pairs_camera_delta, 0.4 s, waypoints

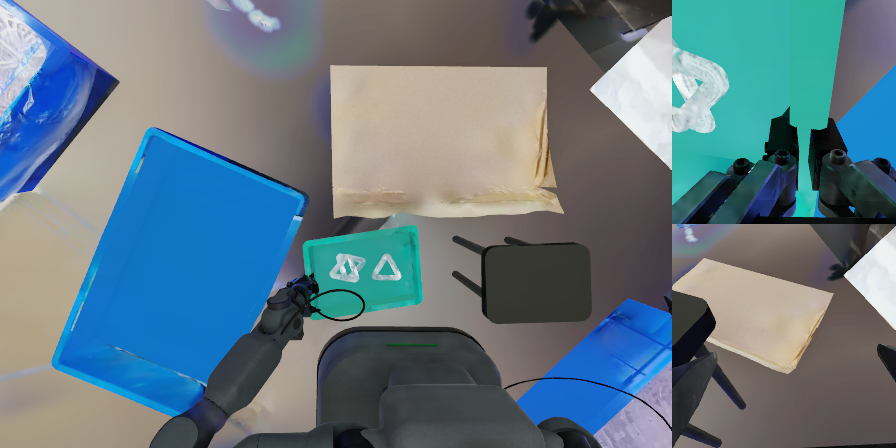R 826 147 1117, -39 -78 48, 89 -46 -2, 101. L -74 152 1413, 20 -28 94, -97 7 22, 6. Camera 1615, 3 10 -99

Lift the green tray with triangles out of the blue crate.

L: position x=+28 y=-50 z=+128 rotation rx=-1.2 ry=-1.9 rz=+16.2 grip=-6
